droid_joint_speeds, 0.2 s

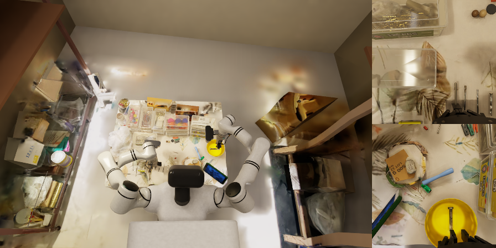R joints 61 76 -133 -69 -97 -84 128, 378 -230 102, 0 0 -100, 100 0 0, 17. L joints -40 -89 132 104 124 89 -241, 249 179 27, 0 0 -100, -11 -99 0, 2. Camera -122 6 1365, 46 -2 -89, 0 -100 2

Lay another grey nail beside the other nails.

[0.00, 0.00, 0.00, 0.00, 0.00, 0.00, 0.00, 0.72, 0.05, -0.03, 0.06, -0.06, 0.07, -0.08, 0.04, 1.00]
